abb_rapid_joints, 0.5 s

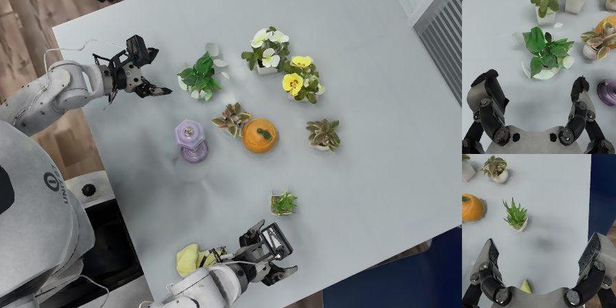R joints -88 -75 91 -125 -74 1 62, 464 -244 193, 81 13 -57, 14 -99 -2, 120. L joints 114 -99 -102 -123 91 -19 -25, 382 284 127, 90 -4 -43, -5 -100 -2, 99. Camera 348 -233 1191, 10 22 -97, 91 -41 0
T_ROB_R: MoveAbsJ [-88.5,-74.9,90.9,-125.3,-73.8,1.0,62.5], vmax, fine, tool0;
T_ROB_R: g_MoveTo 120.2;
T_ROB_L: MoveAbsJ [114.1,-99.2,-102.5,-122.9,90.8,-18.9,-24.8], vmax, fine, tool0;
T_ROB_L: g_MoveTo 99.5;

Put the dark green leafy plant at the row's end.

T_ROB_L: MoveAbsJ [114.1,-99.3,-96.9,-116.8,94.2,-10.9,-16.8], vmax, fine, tool0;
T_ROB_L: g_MoveTo 98.7;
